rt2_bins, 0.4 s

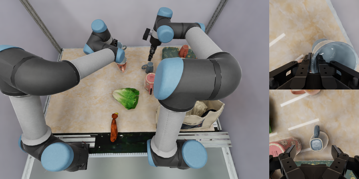R 607 -160 166, -17 18 -97, 94 -28 -21, 74. L 689 99 122, 22 -14 -96, 79 -55 27, 9. Camera -7 -45 909, 44 0 -90, -2 -100 -1

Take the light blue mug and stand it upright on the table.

0 127 127 121 118 118 136 33 132 133 119 133 138 127 255
